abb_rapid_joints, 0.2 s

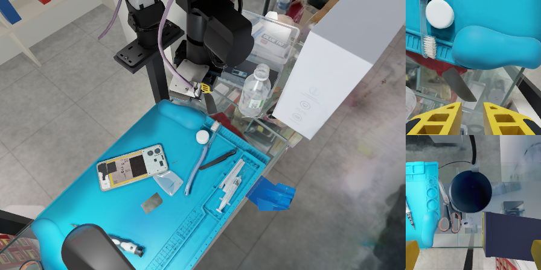R joints -13 76 98 -83 -6 -11, 276 -355 313, 50 0 -86, -1 -100 0, 94. L joints -13 87 62 -62 5 55, 256 236 92, 3 -9 -100, -93 -36 1, 17. Camera 493 -36 560, -29 35 -89, 76 65 1
T_ROB_R: MoveAbsJ [-12.8,76.2,98.5,-83.0,-6.0,-10.6], vmax, fine, tool0;
T_ROB_R: g_MoveTo 93.9;
T_ROB_L: MoveAbsJ [-13.4,87.1,62.2,-62.5,5.1,55.3], vmax, fine, tool0;
T_ROB_L: g_MoveTo 17.0;

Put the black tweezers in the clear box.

T_ROB_R: g_MoveTo 94.0;
T_ROB_L: MoveAbsJ [-16.2,95.7,73.0,-64.0,6.3,67.3], vmax, fine, tool0;
T_ROB_L: g_MoveTo 18.0;
